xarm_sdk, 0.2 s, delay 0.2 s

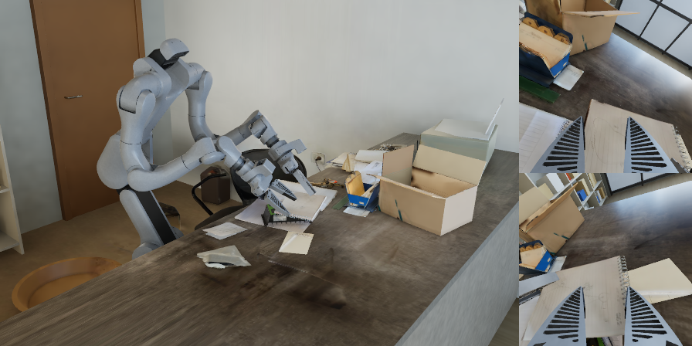R 507 -39 111, 71 24 -66, -4 -93 -38, 72. L 552 112 115, 70 -15 -70, 12 -94 32, 72. Camera 987 -1664 856, -33 88 -34, 94 35 0
right.set_servo_cartesian([507.4, -39.1, 110.8, -150.4, -40.6, -22.9])
right.set_gripper_position(508)
left.set_servo_cartesian([552.5, 111.6, 115.4, 155.8, -39.6, 23.1])
left.set_gripper_position(510)

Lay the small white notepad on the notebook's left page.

right.set_servo_cartesian([488.6, 79.1, 117.3, -148.2, -40.6, -23.8])
right.set_gripper_position(497)
left.set_servo_cartesian([528.3, 196.3, 114.6, 154.2, -39.2, 21.0])
left.set_gripper_position(496)
